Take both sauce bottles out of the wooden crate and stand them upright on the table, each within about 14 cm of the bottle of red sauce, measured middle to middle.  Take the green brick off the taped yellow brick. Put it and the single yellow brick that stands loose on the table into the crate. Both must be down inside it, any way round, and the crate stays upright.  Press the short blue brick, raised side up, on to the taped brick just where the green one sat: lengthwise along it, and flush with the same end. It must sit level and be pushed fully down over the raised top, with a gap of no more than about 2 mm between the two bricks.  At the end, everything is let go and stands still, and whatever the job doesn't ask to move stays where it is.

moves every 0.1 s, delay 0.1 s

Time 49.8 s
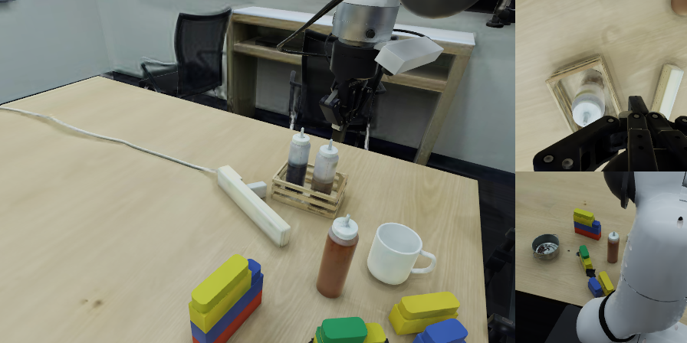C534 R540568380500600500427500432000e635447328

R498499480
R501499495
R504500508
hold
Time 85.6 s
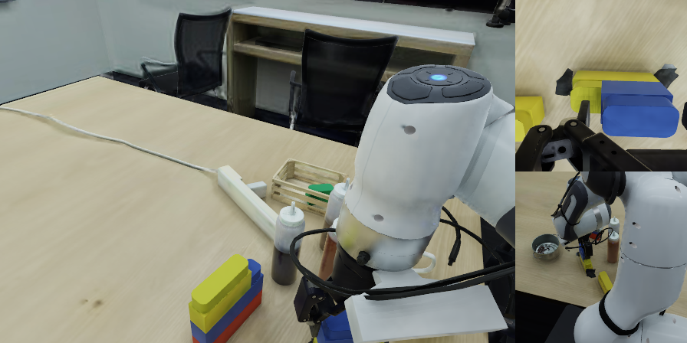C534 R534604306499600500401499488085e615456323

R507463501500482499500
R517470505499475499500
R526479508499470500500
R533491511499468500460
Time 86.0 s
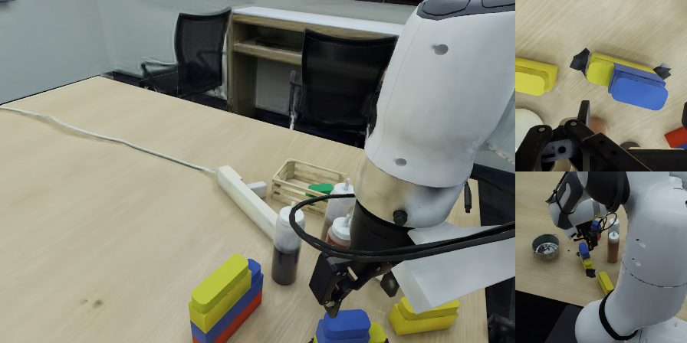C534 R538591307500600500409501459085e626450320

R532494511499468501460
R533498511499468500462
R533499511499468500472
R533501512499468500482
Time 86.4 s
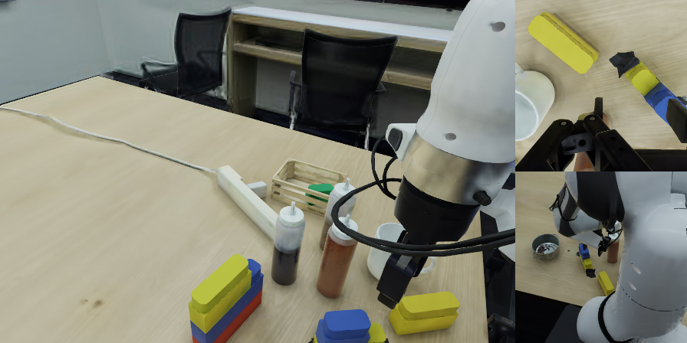C534 R552589312501600500439500421056e638445315

R532503511499468501492
R531507511500468501500
R531510511500468501500
R526518510499469500500
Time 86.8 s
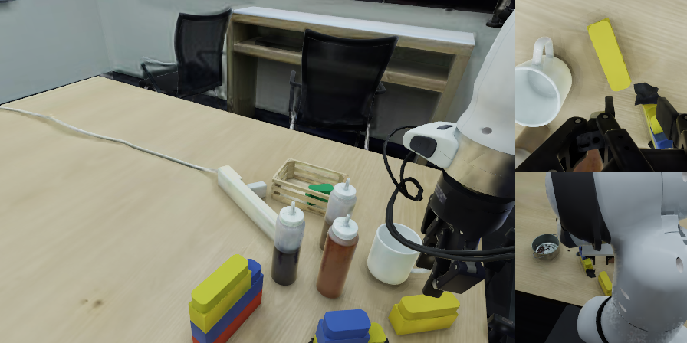C534 R565591317501600500483500401044e645443310

R521523509499469500500
R510522505499481501500
R503518502500493501500
R499508501
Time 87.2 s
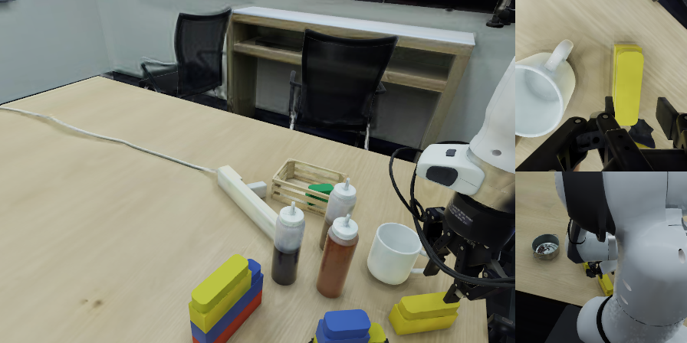C534 R573599320500600499517499402044e643443313

R499503500
hold
hold
hold
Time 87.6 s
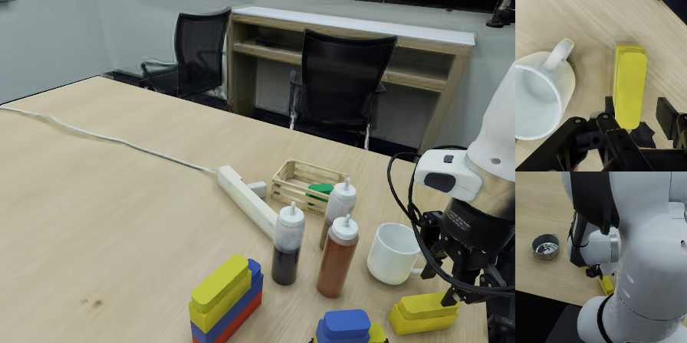C534 R572601320500600500518500402044e640444315

R500508500
R499517500
R498525501500501500500
R498525502
R498517501
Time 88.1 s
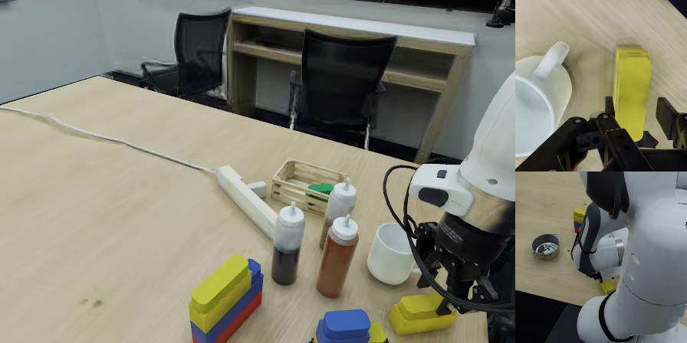C534 R573607320501600500518500402044e634446321

R498510499
R499505500500501500460
R499503500500501500460
R499502500500500501460
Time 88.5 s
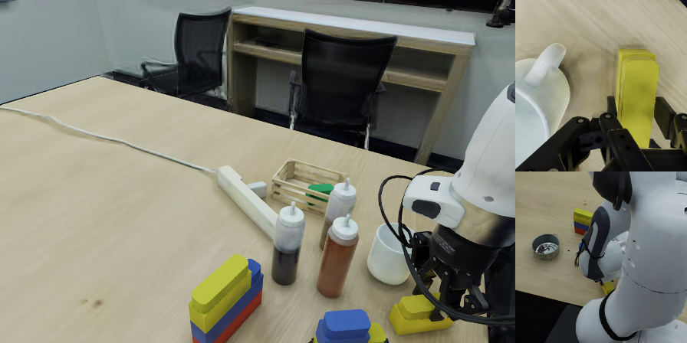C534 R572611320501600500517500402035e629449324

R499501499500500501470
R500501499499500500474
R501501499499500500474
R500501500500500500474
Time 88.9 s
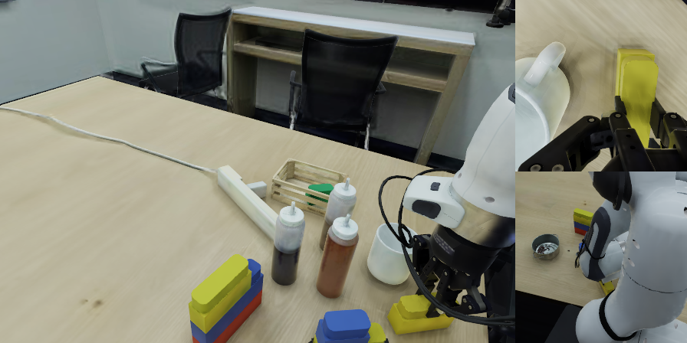C534 R572611320500600500517500402026e628449324

hold
hold
hold
hold
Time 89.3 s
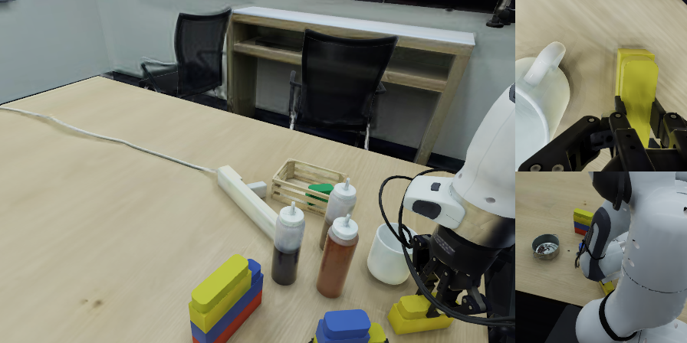C534 R572611320500600500517500402026e629449324

R500488500
R500476500
R500451505
R500437507
R495428514499499499490e568487437
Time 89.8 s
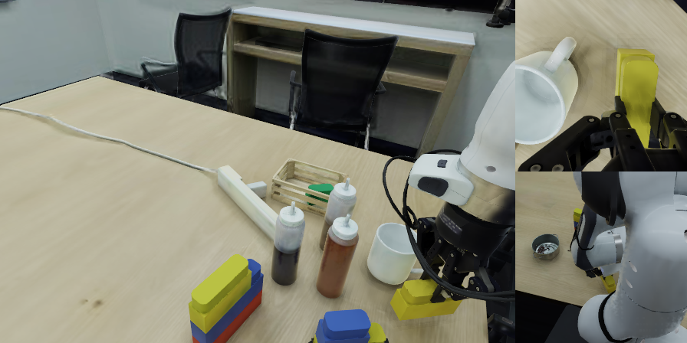C534 R571600322500600501517501401026e640444316

R491426519e560496451
R486439531
R483453540499499499490
R478463551
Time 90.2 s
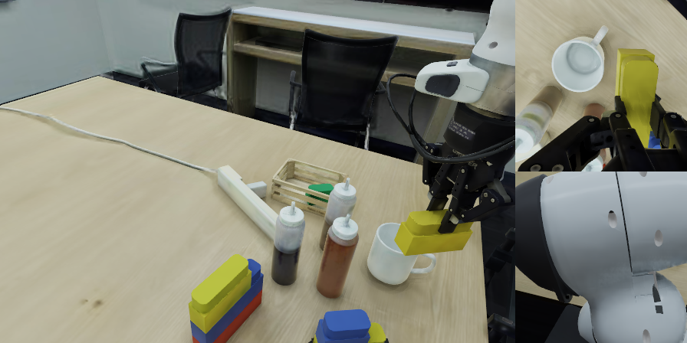C534 R567573332500600500518500402026e660442300

R475466553
R473478556500499500490
R472484559
R472491560500498499490
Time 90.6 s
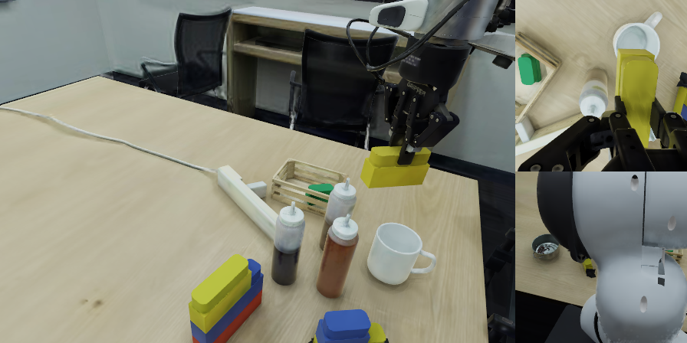C534 R556561354500600500519500402026e653442309

R471494560
R471501560
R471506560
R473517557
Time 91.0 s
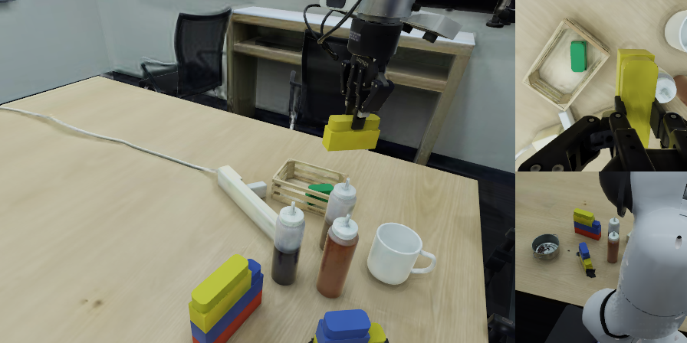C534 R544561380500600500520500402026e640446327

R473526554500499500490
R478540543
R481548535
R488550520501498500490
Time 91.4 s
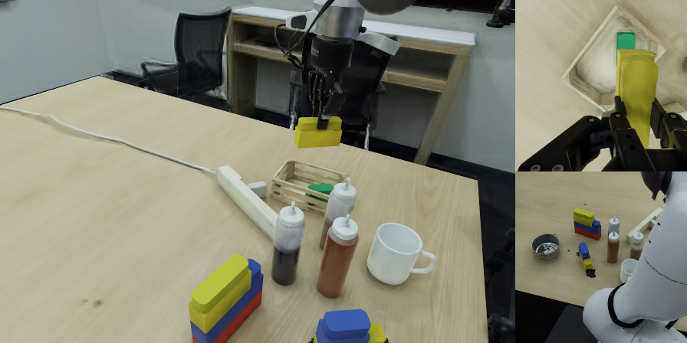C534 R535575400500600499521499402026e628456346

R491545512
R496530504
R498519503
R499506501
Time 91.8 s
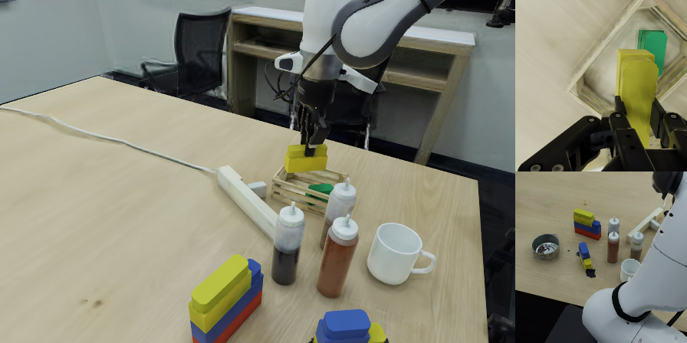C534 R532592404500600500522499403026e621465354

hold
R498497500
R499497500
R499497500
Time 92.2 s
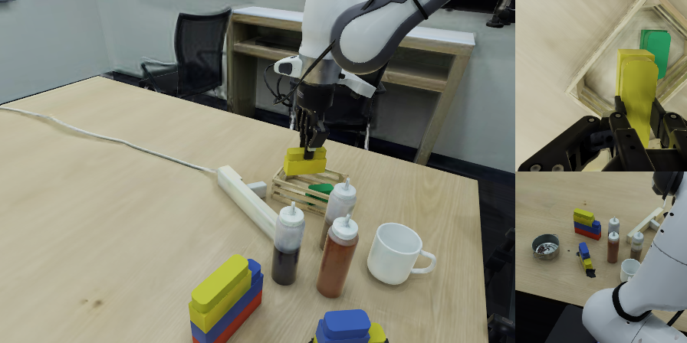C534 R532594405500600500522500403026e621466354

R500498499
hold
hold
hold
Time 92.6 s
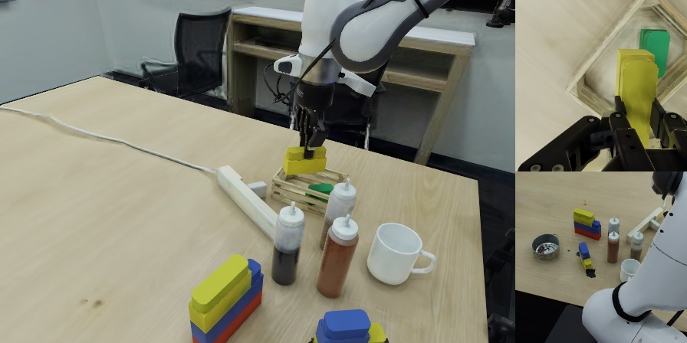C534 R532593404500600500522500403026e620466354

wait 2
R500509501
R500519502
R500530502
R499534501
R498528501
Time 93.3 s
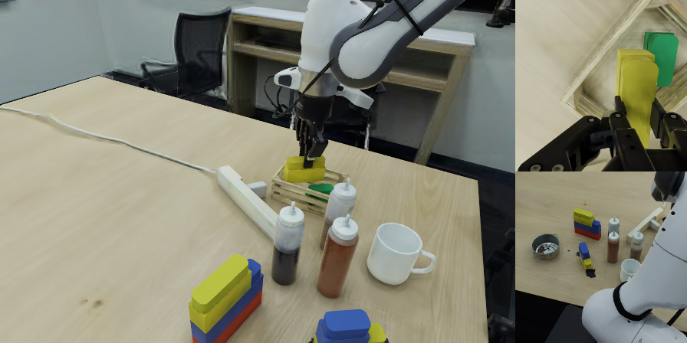C534 R533601405500600500522500403026e619469356

R498522501
R498513502
R499509501
R499504501
